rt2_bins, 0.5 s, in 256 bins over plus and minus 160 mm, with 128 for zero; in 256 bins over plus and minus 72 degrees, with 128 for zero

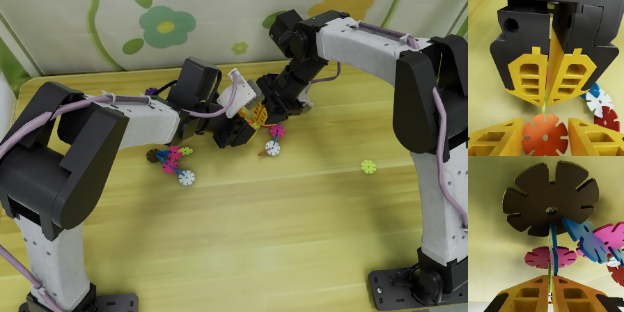R 366 -49 42, -22 48 -85, -92 -40 1, 1. L 353 -15 53, 23 -74 -64, -91 -39 12, 31. Camera -54 79 736, 43 -8 -90, -9 -99 4

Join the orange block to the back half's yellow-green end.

0 128 128 128 128 128 128 255 128 128 127 129 129 128 200
